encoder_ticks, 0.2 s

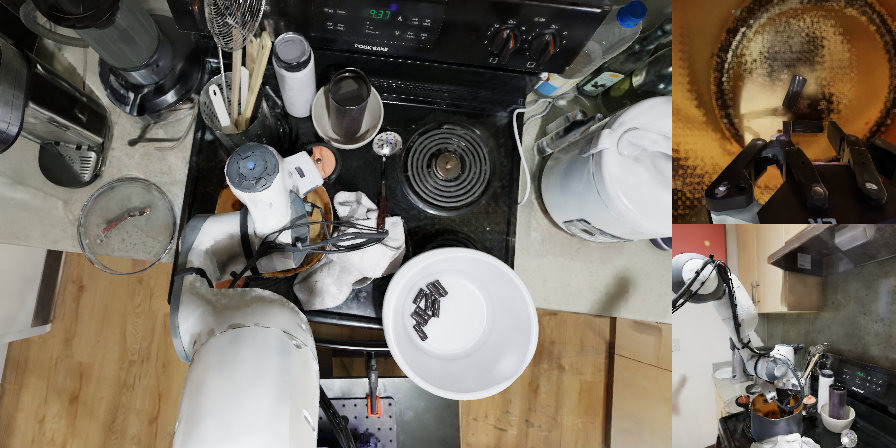R joints 5 28 1 -121 -2 148 23, 574 68 29, -1 0 -100, 29 96 -1, 44. Camera 446 -33 861, 11 -1 -99, -3 -100 1
2110,2362,2061,673,2027,3735,2312,44

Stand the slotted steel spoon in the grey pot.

2108,2356,2062,670,2027,3732,2307,50
